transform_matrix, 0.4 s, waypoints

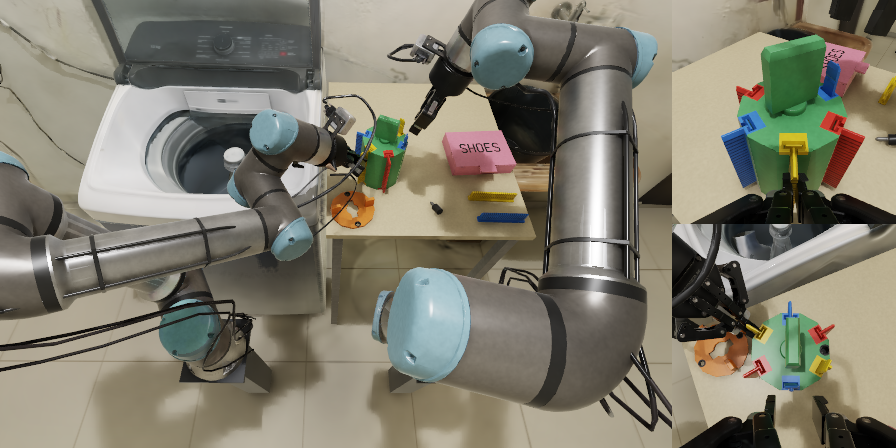R 399 -189 1088, 10 24 -97, 91 -41 -1, 36. L 382 -68 982, 42 -58 -70, -81 -59 0, 6. Camera -184 3 1611, 52 -1 -85, 0 -100 2
right matrix: 0.399 0.912 0.098 0.399 0.881 -0.411 0.236 -0.189 0.256 -0.008 -0.967 1.088; gripper: 0.036
left matrix: 0.413 -0.809 0.419 0.382 -0.569 -0.588 -0.575 -0.068 0.711 -0.001 -0.703 0.982; gripper: 0.006

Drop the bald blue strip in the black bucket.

right matrix: 0.398 0.912 0.098 0.406 0.881 -0.410 0.236 -0.174 0.256 -0.008 -0.967 1.030
left gripper: 0.000
